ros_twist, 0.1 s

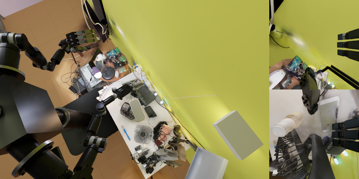R 445 -70 44, -18 -54 -82, -92 39 -6, 86, tips -111 -52 139, -139 -147 136, -113 -168 136, -89 -188 129. L 416 444 295, 78 2 -63, 63 -1 78, 114, tips -112 41 144, -161 174 130, -136 197 129, -109 216 121. Camera 393 -329 1278, 13 22 -97, 85 -52 0

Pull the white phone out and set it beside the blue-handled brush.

right_twist: {linear: {x: 0.011, y: 0.005, z: -0.041}, angular: {x: 0.00, y: -0.04, z: 0.00}}
right_gripper: {position: 0.086}
right_thumb: {thumb_x: 0.000, thumb_y: 0.000, thumb_z: 0.000}
right_index: {index_x: 0.013, index_y: 0.022, index_z: -0.043}
right_middle: {middle_x: 0.000, middle_y: 0.000, middle_z: 0.000}
right_ring: {ring_x: 0.000, ring_y: 0.000, ring_z: 0.000}
left_twist: {linear: {x: 0.000, y: 0.000, z: 0.000}, angular: {x: 0.00, y: 0.00, z: 0.00}}
left_gripper: {position: 0.114}
left_thumb: {thumb_x: 0.000, thumb_y: 0.000, thumb_z: 0.000}
left_index: {index_x: 0.000, index_y: 0.000, index_z: 0.000}
left_middle: {middle_x: 0.000, middle_y: 0.000, middle_z: 0.000}
left_ring: {ring_x: 0.000, ring_y: 0.000, ring_z: 0.000}
